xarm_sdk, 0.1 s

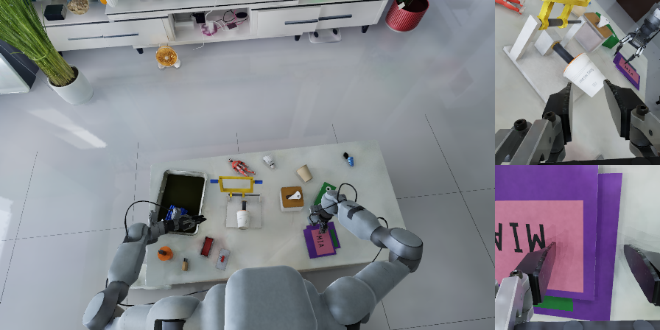R 347 -359 15, -15 -2 -99, 98 8 -15, 62. L 400 230 172, 24 -90 -37, -61 -44 66, 27. Camera 69 29 1474, 42 -2 -91, -7 -100 -1
right.set_servo_cartesian([347.1, -359.1, 14.8, -171.1, 0.2, 94.6])
right.set_gripper_position(526)
left.set_servo_cartesian([399.8, 230.3, 172.1, 119.6, -40.7, -5.3])
left.set_gripper_position(229)

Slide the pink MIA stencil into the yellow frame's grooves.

right.set_servo_cartesian([339.2, -361.3, 15.9, -171.3, 0.4, 94.8])
left.set_servo_cartesian([399.7, 230.4, 172.1, 119.6, -40.7, -5.3])
left.set_gripper_position(228)
